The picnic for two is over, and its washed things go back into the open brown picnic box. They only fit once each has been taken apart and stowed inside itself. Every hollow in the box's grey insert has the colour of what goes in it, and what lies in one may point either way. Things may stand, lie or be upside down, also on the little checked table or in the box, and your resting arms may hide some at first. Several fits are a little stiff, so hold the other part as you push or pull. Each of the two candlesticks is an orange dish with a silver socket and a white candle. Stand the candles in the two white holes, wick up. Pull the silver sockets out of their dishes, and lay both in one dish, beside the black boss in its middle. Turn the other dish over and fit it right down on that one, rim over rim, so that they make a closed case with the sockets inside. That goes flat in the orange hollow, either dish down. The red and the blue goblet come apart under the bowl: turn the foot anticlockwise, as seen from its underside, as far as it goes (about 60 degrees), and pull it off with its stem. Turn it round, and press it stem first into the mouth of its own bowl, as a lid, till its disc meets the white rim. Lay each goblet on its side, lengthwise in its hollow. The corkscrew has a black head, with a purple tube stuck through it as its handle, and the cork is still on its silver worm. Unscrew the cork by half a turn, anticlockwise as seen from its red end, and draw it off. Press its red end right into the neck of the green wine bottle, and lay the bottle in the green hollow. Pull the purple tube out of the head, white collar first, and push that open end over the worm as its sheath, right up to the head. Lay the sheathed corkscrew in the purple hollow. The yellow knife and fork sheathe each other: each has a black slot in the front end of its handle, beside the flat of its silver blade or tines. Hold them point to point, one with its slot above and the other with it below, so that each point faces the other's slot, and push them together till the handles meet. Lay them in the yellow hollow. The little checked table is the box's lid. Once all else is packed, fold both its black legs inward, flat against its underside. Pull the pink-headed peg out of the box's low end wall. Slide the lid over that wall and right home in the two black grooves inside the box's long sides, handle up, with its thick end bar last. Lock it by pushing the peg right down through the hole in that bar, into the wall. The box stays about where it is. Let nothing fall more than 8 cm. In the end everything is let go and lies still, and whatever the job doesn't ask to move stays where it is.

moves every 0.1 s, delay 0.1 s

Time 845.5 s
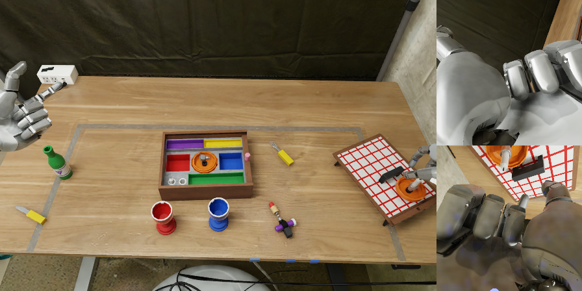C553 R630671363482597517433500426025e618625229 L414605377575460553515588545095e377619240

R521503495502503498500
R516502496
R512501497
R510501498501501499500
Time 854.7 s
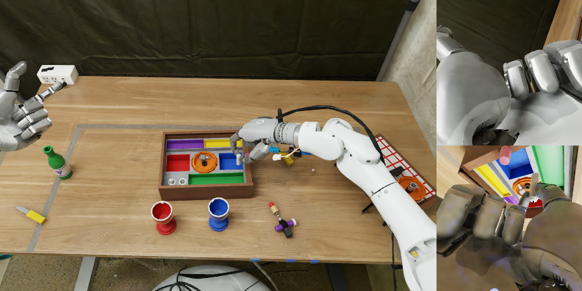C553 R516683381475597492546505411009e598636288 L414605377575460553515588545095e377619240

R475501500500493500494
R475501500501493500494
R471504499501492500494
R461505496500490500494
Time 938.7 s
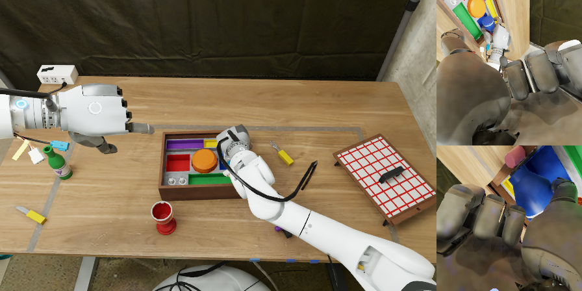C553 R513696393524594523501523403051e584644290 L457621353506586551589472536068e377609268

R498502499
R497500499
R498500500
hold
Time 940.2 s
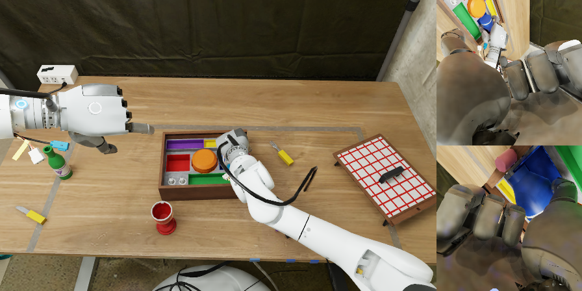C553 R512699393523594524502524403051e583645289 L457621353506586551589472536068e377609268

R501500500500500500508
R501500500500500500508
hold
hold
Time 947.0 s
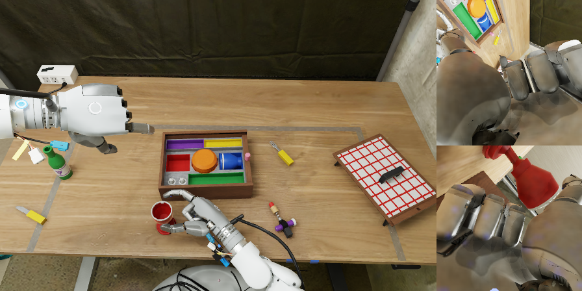C553 R468695343404526498502497400076e574661253 L457621353506586551589472536069e377609268

R494503500
R494503500
R496502499
R498501499
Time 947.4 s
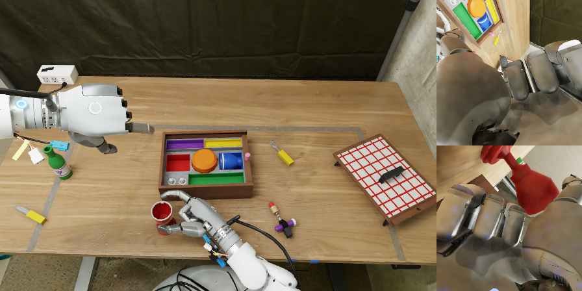C553 R466696343404526497502497400076e572662253 L457621353506586551589472536069e377609268

R500501500501500500460
R500501500501500500460
R500501500500500499460
R500501499500500499460
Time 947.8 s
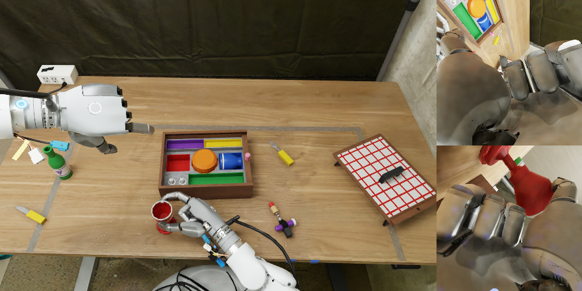C553 R466696343404526498502498400052e572662254 L457621353506586551589472536069e377609268

R501501499500500500460
R501502500500500500460
hold
hold
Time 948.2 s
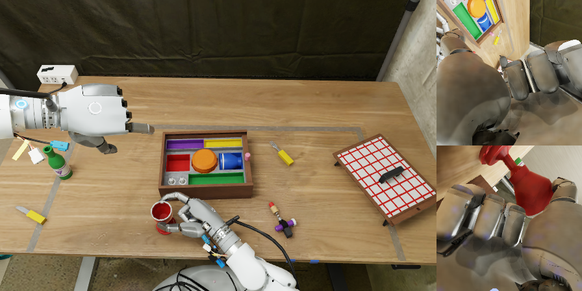C553 R465696343404526498502498400052e572662254 L457621353506586551589472536069e377610268

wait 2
R500496500 L505501500502502499500
R500492500 L509502499503503499500
R501483499 L520503497507507498500
R501478499 L527504497510510498500
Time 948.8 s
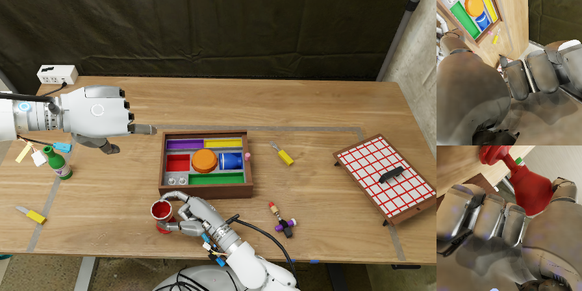C553 R465694343404527498502498400052e573662253 L459622353508584554590471532069e378613269

R502478499498500502490 L535504495511513497500e515527511
R503483499496500504490 L537503495512513496500e517526511
R507486501492500506490 L538504494512514496506
R510487504489500507490 L538504494512514496506
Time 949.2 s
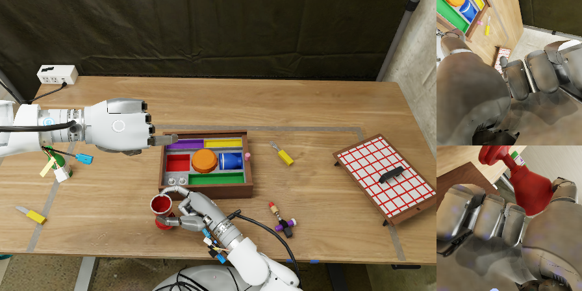C553 R466687344403524497502493400052e576661250 L471624353519574565593465512070e384623273

R513485505486500509490 L539503494512514496500e523526510
R513483506485500510490 L540502494513514495500e519520506
R514482506485500510490 L536503493512513497500
R514482506485500511490 L534504491510512497500
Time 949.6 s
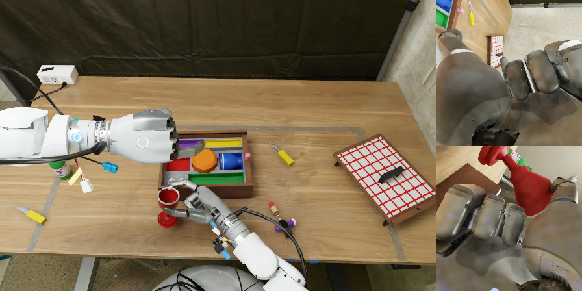C553 R471683347401511493503472404052e578660247 L485627352534560572592462489074e392632277

R514482506484500511490 L526503493507510497500e497498499
R514483506484500510490 L519502494505507498500e488489497
R514481506485500510490 L506506497502503501500
R514481507485500510490 L502504497
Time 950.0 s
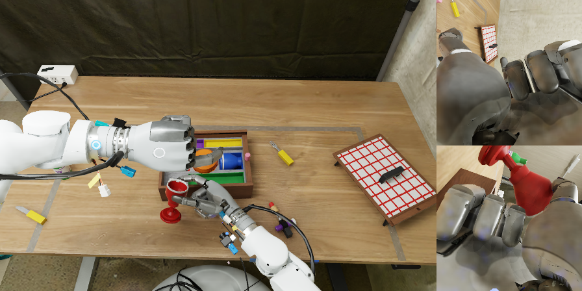C553 R477677350400495493509451413052e581659244 L493627351544552573588460475074e393633277

R514481507485500510490
R515481507485501511490 Le491490498
R515481507485501511490 Le489489497
R514482507485500510490 L499502500
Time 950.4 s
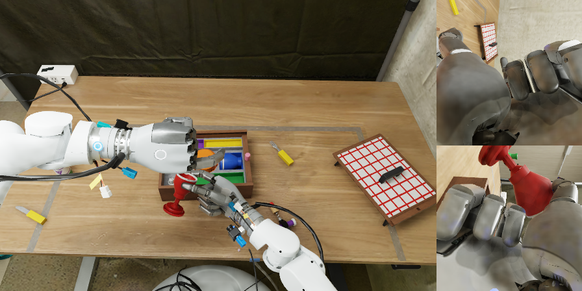C553 R482671353402479497516434427052e584658243 L494627350545552573588460474074e391632277

R515481508485500510490
R516480509485501510490
R516481509485501510490
R515480509485501510490e506497504 Le493493498
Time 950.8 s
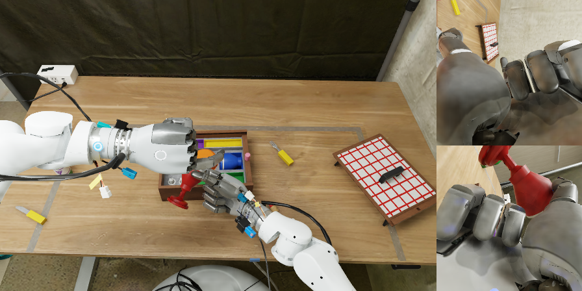C553 R487665356406466504527421444052e585657242 L494628350544552573588461474074e390630277

R515480510485501510490e505498505 Le494493498
R515480510486500510490
R516480511486501510490
R516479512485501510490
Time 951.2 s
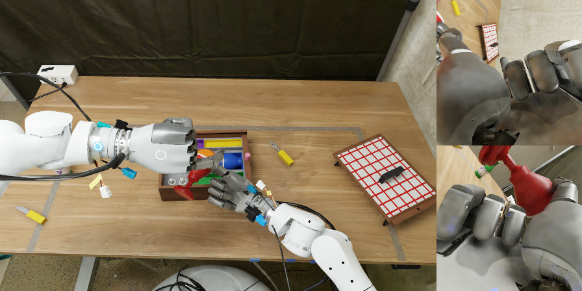C553 R493660359412455513538415464052e587657244 L494628350544552573588461474074e389629276

R515479511485501510490
R516479512486501510490
R516481512485501510490
R516481512485502510490
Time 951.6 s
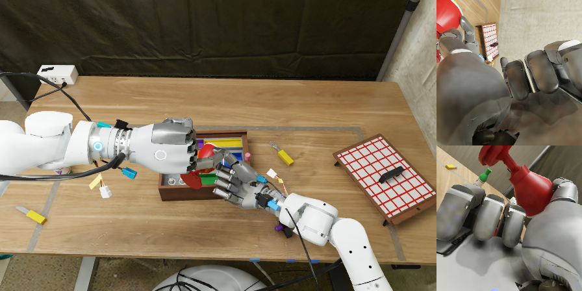C553 R498653362419447525550415484052e586657247 L494628350544552573588461474074e389629276

R515481512486502510490
R513484510488501509490
R510488508491500506490
R508491506493500505490
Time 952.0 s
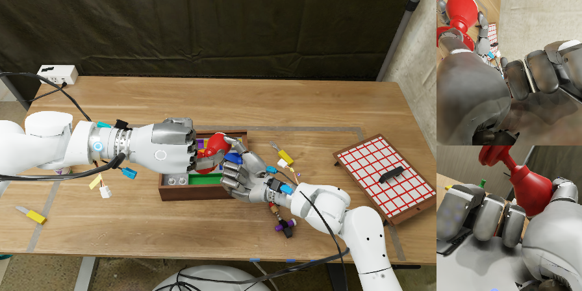C553 R503648366426443537561421500052e586657250 L494628350544552573588461474074e389629276

R507492506493501504490
R507493506494501504490
R506492505495501503490
R506494504496501502490
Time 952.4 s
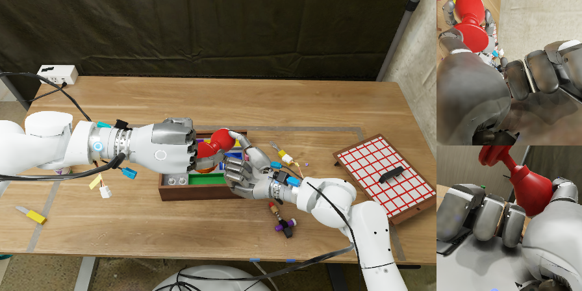C553 R506645367430443543565425507052e587656252 L494628350544552573588461474074e389629276

R505494503496500503490
R505493504495500503490
R504496504497501502490
R502497502
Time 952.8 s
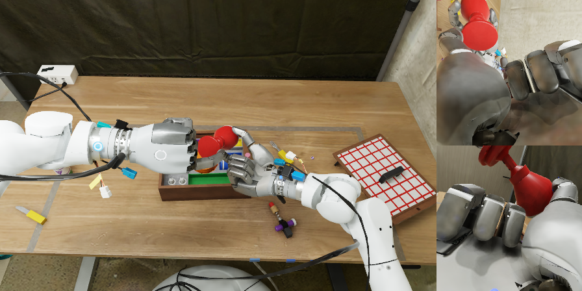C553 R507643368432443546568428512052e588656253 L494628350544552573588461474074e389629276

R501498501e505497501
Re505497501
hold
hold
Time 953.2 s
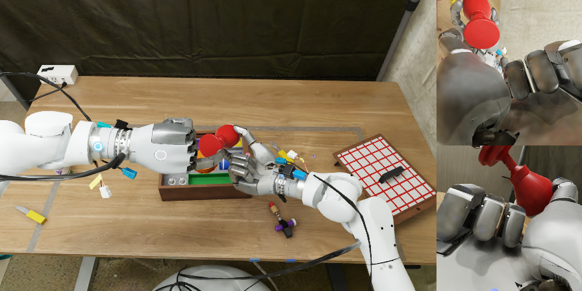C553 R508643369432443547568428512052e589655254 L494628350544552573588461474074e389629276

hold
hold
hold
hold
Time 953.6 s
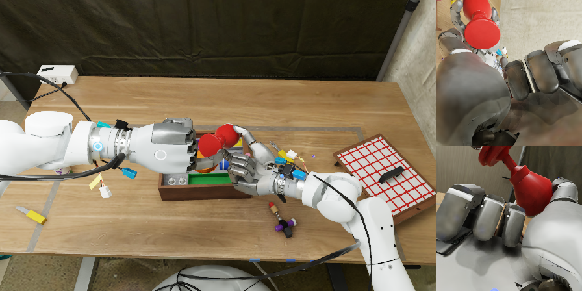C553 R508643369432443547569428512052e589655254 L494628350544552573588461474074e389629276

hold
L503504505
L505507508501500499500
L506507509
L505506506
L504505506501500499500
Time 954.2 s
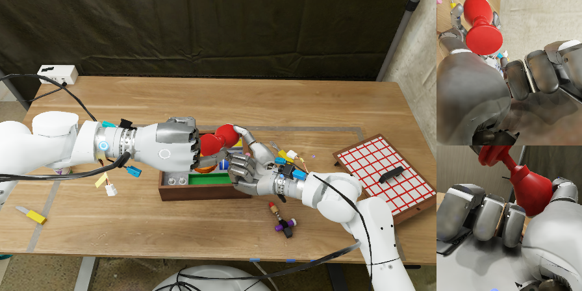C553 R508643369432443547569428512052e589655254 L495630353544551574588461474074e390630277

L503503504
L503503503
L504505504
L504504505
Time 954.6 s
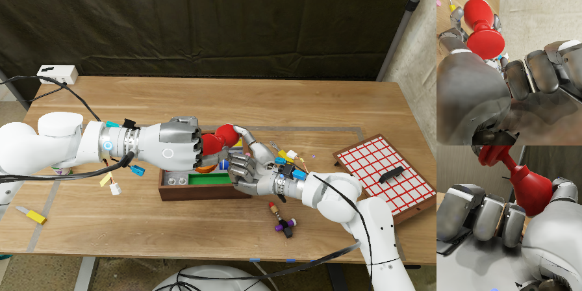C553 R508643369432443547569428512052e589655254 L496631355544550575588461474074e391630278

L503502504
L502501502
hold
L501500500500500499460
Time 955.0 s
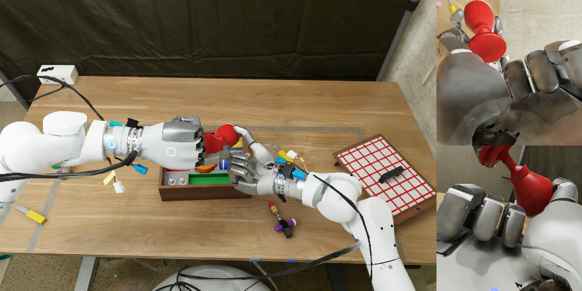C553 R508643369432443547569428512052e589655254 L497632356545550574588460474074e392631279

L500500500500500500460
L500501500499500500460
L500500500499500500460
L500500500500500500460
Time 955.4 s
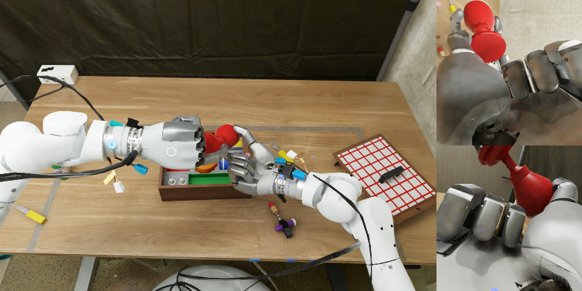C553 R508643369432443547569428512052e589655254 L497632356545550574588460474055e392631279

hold
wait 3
L500500500496496494490
L499501500493492488490
L499502500491491486490
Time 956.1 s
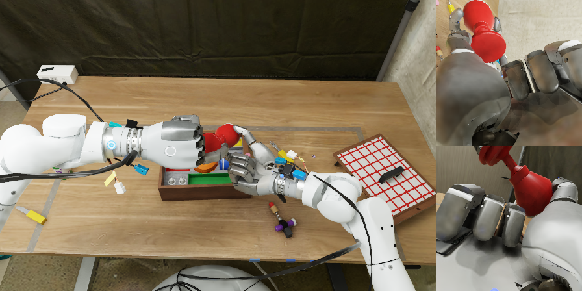C553 R508643369433443547569428512052e589655254 L497632356545550574587455478055e392633276

L498503499491490486490
L498503499491490485490
L499503499491490485490
L499503499491490485490
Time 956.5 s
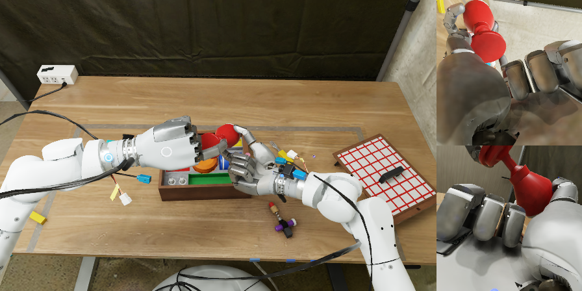C553 R508643369432443547569428511052e590655254 L497633356545550574578437495055e396641265

L499502499491490485490
L499502499491490485490
L499501499491490485490
L499501499491490485490
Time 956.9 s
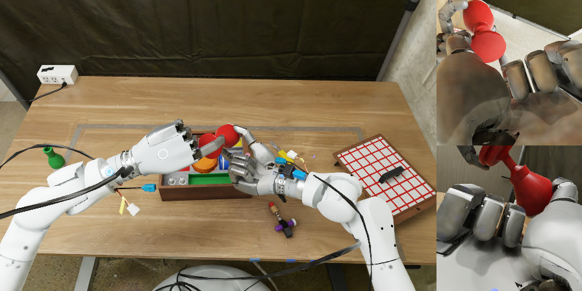C553 R508643369432443547568428511052e589655254 L497633356545550574563424513055e402648254

L499502499491490485490
L499502499491490486490
L499502499491490486490e520509470
L500502499492492488490
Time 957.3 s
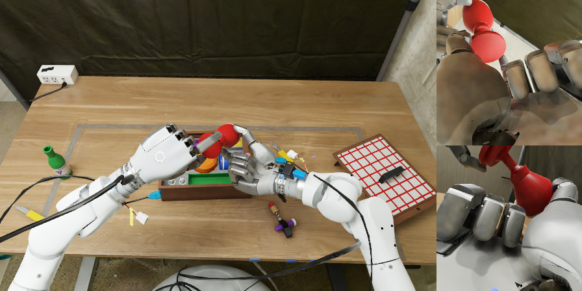C553 R508643369433443547569428511052e589655254 L497633356544550575544415530055e410654242

L500502499494493490490
L500502500495494492490
L500502500495495492490
L500501500495495493490
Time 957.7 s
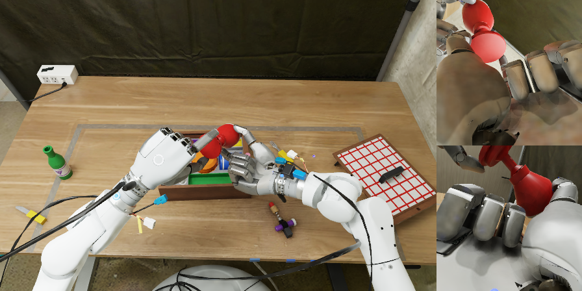C553 R508643369433443547569428511052e589655254 L497634355544550575530413540055e416656235

L500501500495494493490
L500501500495494492490
L500501500495495492490
L500501500495495492490
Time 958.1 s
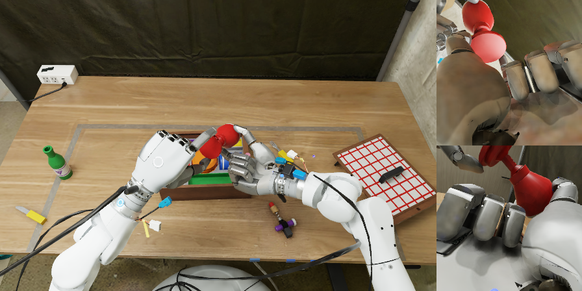C553 R508643369432443547569428511052e589655254 L497634355544550575518414547055e422657229

L500501500495495492490
L500500500497496495490
L500500500500500500490
L500500500500500500490
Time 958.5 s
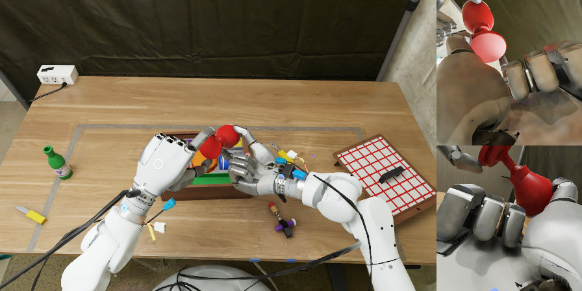C553 R508643369432443547568428512052e589655254 L497635355544550574509415552055e427657225

hold
hold
hold
hold
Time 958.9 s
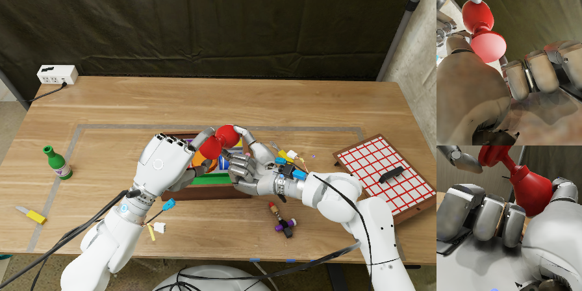C553 R508643369432443547568428512052e589655254 L497634355544550574510415552055e426657225

L500500501501501502490
L500500501503503504490
L499499500502502503490
L498499499
L498498497
L497497495
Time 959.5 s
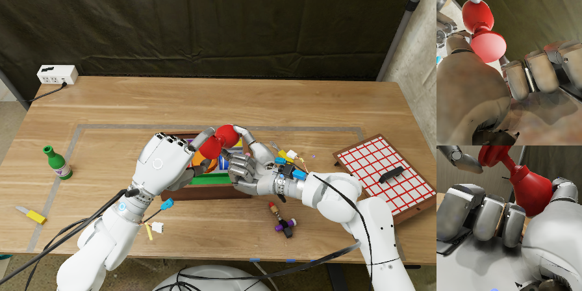C553 R508643369432443547569428512052e589655254 L497634355544550575513414550055e425657226

L497497495
R501501501 L497497495
R501501501 L497497495
R501501501 L497497495
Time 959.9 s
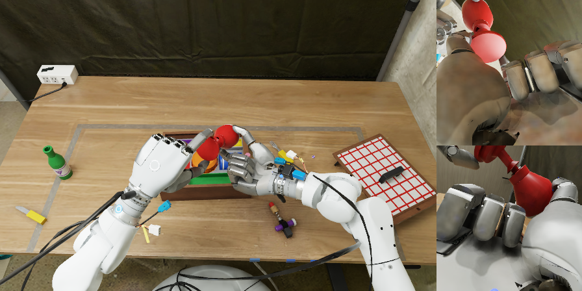C553 R507642368432443546569428512052e589655254 L495633353544550575513414550054e424656225

R501501501 L499499497
hold
hold
hold
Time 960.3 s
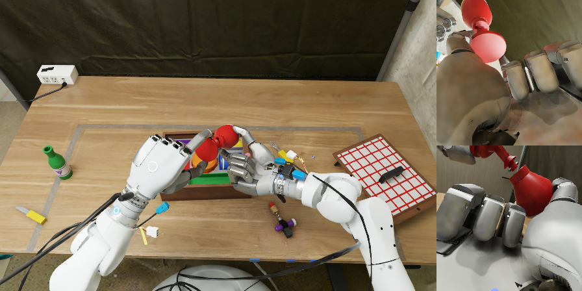C553 R508643369432443547569428512052e590655254 L495632352544550575513414550054e424656224

R501500500
R502500500501499499490
R503500499505498498490
R505499498510497497490
R506499497514496495490
R507499496516495494490
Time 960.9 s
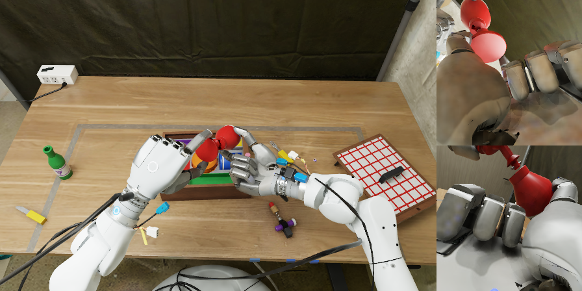C553 R508643368430441541567426508051e590655254 L495632352544550575513414550054e424656224

R506498495517494494490
R506498496517494494490
R504497496517494494490
R504497496518494494490
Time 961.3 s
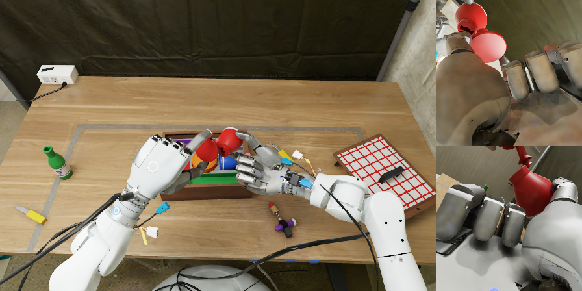C553 R510643365422441518559420493051e592654256 L495632352544550575513414550054e424656224

R502496494518494494490
R502497494517494493490
R500497494518494493490 L499499499
R499497493518493494490 L498498497
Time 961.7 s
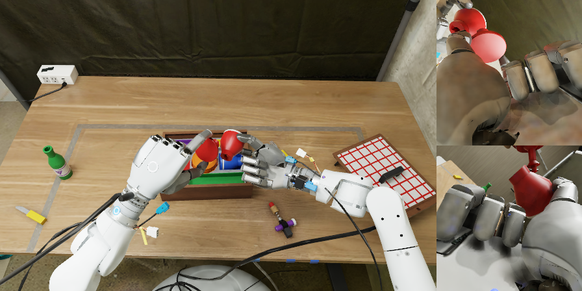C553 R511642363416446498553419477051e595651258 L495632352544550575513414550054e423656224

R498498492517493494490 L496495495500501500490
R498499493517493493490 L494493493
R497499493517494493490 L493491493498504500490
R497499493517494494490 L493489494496507500490
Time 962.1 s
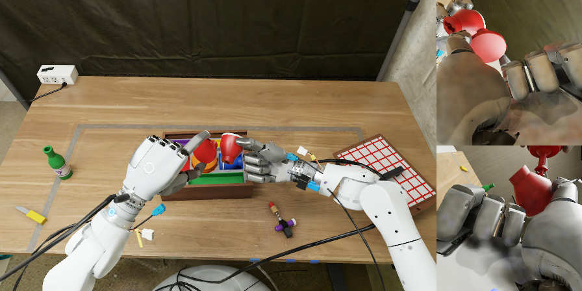C553 R511642360413456478549422461051e599648261 L494630350546551573514415551054e421655223

R496499492517493494490 L491486497495511502490
R496499493517493493490 L490483498494515503490
R496499494518494493490 L489484501494516506490
R496498494518494494490 L489485504494515507490
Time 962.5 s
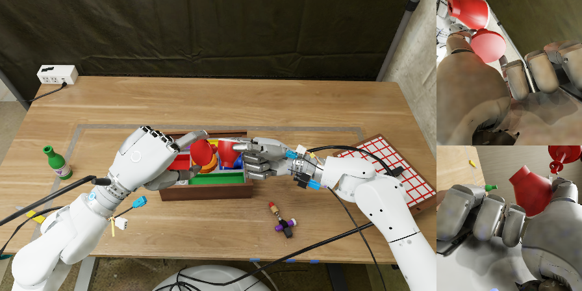C553 R509641358412472461546430446051e602645263 L492626346558558557524421556054e411652232

R495499493517494494490 L491486504494515508490
R495499494517494493490 L491487504494516509490
R494498494517493493490 L492488505494515511490
R494498494517493493490 L493489506494514513490
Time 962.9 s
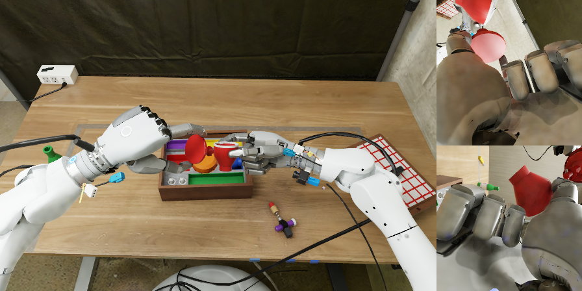C553 R507641355414491449546441434051e603643266 L490621345563569536544430557054e396644250

R493498494517494494490 L496490506495514513490
R493498494518494494490 L496491507495513514490
R492498493518494494490 L497493507495512515490
R492497494517494493490 L498493508495512516490
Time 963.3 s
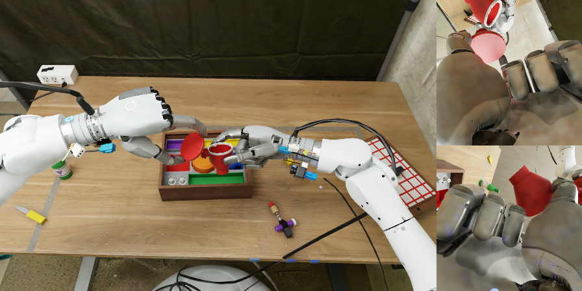C553 R505640352419512442547455424051e603642270 L488619345555582516566446552054e387630270

R491497493517493493490 L500495509496511516490
R490496493518493494490 L502496511496510516490
R489496493517494494490 L505499510497508513490
R488496493516494494490 L507501510499506510490
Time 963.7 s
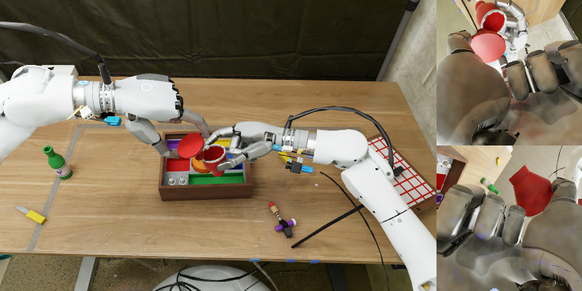C553 R501640350426533441550469419051e602641273 L488619348537593502583467545054e388618287

R490497494512496496490 L508507506500503506490
R494497497507497498490 L508510504
R497499498504498499490 L505509501
L504507500
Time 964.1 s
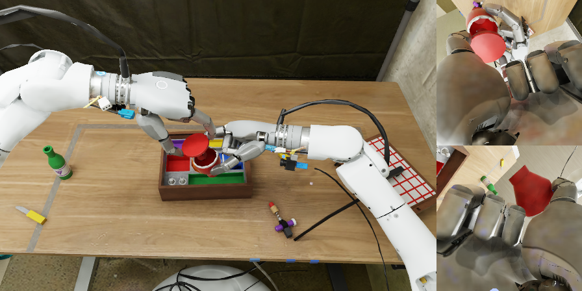C553 R498639348431545443553479418051e602640276 L490623350529596500587474541054e391616293

L504508500
L504508500
L504507500
L503505500
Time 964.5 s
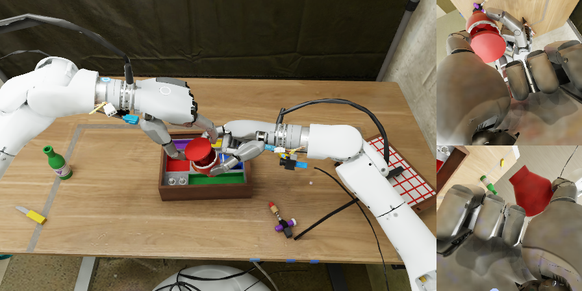C553 R498639348431546443554480418051e602640276 L491626350529596500587474541054e391617293

L503505500
L503505500
L503504500
L502501500
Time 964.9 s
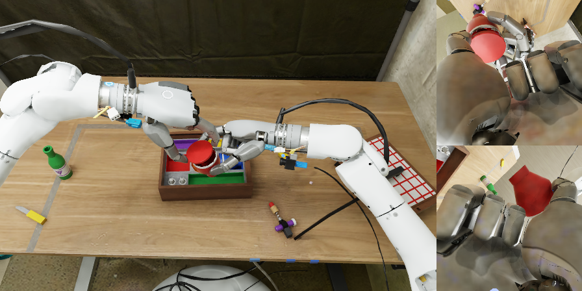C553 R498639348431546443554480418051e602640276 L492628350529596500587474541054e392619293

hold
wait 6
L502501500499501502490
L503503501499501504490
L502503501500500503490
